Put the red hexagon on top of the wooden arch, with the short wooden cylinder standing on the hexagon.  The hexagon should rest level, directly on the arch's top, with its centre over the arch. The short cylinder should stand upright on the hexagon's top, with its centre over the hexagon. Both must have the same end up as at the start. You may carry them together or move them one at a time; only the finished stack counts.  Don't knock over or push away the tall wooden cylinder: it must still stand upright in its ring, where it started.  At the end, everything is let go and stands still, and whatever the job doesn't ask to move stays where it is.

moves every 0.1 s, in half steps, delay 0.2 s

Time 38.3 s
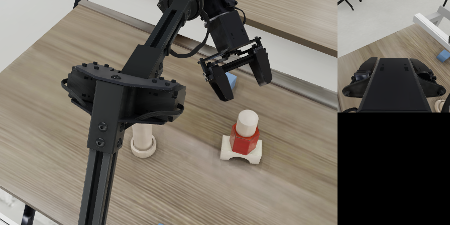C552 R530613344538557427588502547051

hold
hold
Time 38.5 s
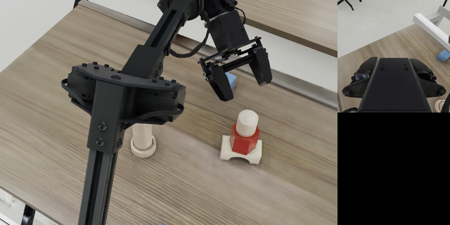C552 R530613344538557427588502547051

hold
hold
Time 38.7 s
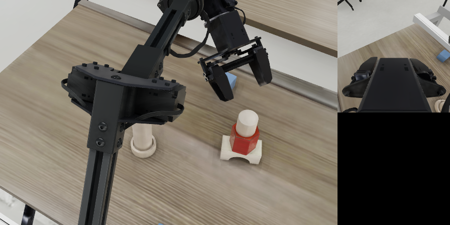C552 R530613344538557427588502547051

hold
hold
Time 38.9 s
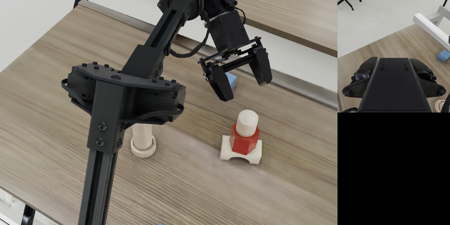C552 R530613344538557427588502547051

done
